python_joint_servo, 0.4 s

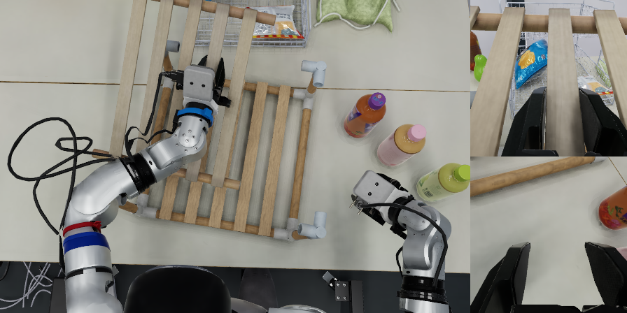R joints 7 -70 -17 -2 21 12 60, 249 -300 98, 54 37 -75, 78 -57 28, 46. L joints -85 28 -77 22 -85 -6 44, 465 -10 195, 97 -21 -13, -21 -98 2, 24. Camera 75 -54 947, 26 0 -96, 1 -100 0
right.servo_j([0.121, -1.226, -0.303, -0.039, 0.368, 0.218, 1.041])
right.gripper.move(0.046)
left.servo_j([-1.482, 0.496, -1.350, 0.381, -1.478, -0.109, 0.761])
left.gripper.move(0.024)

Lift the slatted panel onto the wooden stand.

right.servo_j([0.341, -0.842, -0.462, 0.070, 0.577, -0.143, 1.211])
left.servo_j([-1.555, 0.257, -1.371, 0.302, -1.447, -0.080, 1.021])
left.gripper.move(0.008)
